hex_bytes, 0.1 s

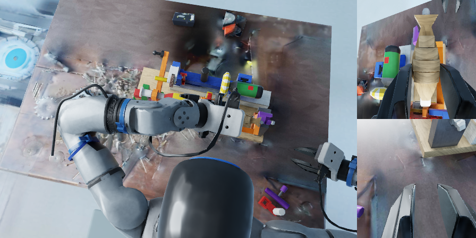R 294 812 172, -76 50 42, 44 -7 89, 23. L 119 664 222, 77 62 17, -15 43 -89, 27. Camera 859, 0 95 31, 100 0 0

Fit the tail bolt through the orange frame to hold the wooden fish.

7DB7887967F9807885B667E87FE816812770826D5C
